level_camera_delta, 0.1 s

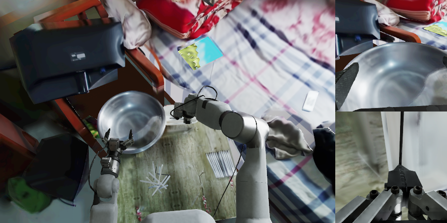R 101 1253 567, -2 97 22, 4 -22 97, 2. L -228 1108 451, 7 28 96, 100 -3 -6, 100. Camera 1336, 0 90 44, 100 0 0

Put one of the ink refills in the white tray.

R506523528503493497498
